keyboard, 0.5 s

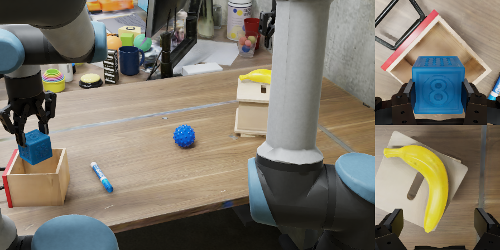R 263 460 1307, 0 100 0, 95 0 33, 75. L -345 556 965, 0 100 0, 67 0 75, 45. Camera 714, 0 48 88, 100 0 0

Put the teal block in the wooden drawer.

L> d1 f28 x11
